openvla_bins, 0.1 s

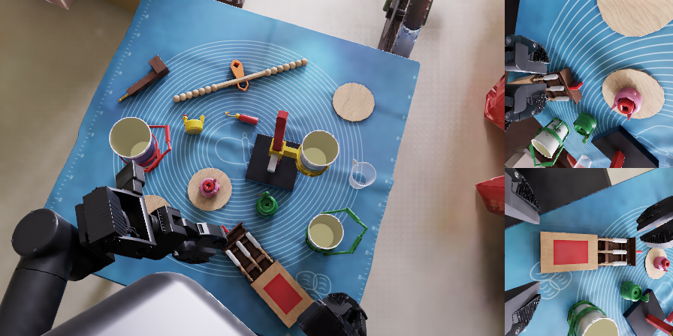R 95 276 854, -33 -12 93, 74 -65 18, 82. L -73 154 874, 60 32 73, 73 -60 -34, 15. Camera 941, 0 -28 -96

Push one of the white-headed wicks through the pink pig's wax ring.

128 128 128 128 128 128 255 128 130 130 120 126 125 45
